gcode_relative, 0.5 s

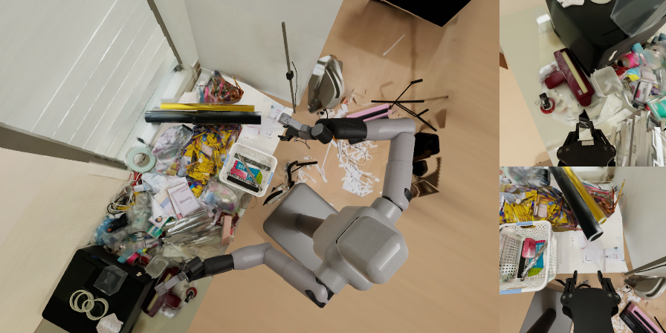R 509 -214 181, 55 16 -82, 26 -96 -1, 50. L 411 622 92, 12 40 -91, 96 -26 1, 25. Camera 395 158 1406, 10 -10 -99, -74 -68 0

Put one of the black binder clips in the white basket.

T1 G91 G1 X0.0 Y0.0 Z0.0 A0.0 B0.0 C0.0 S49.6
T2 G91 G1 X4.6 Y-19.6 Z34.6 A7.5 B-2.6 C-18.4 S0.0
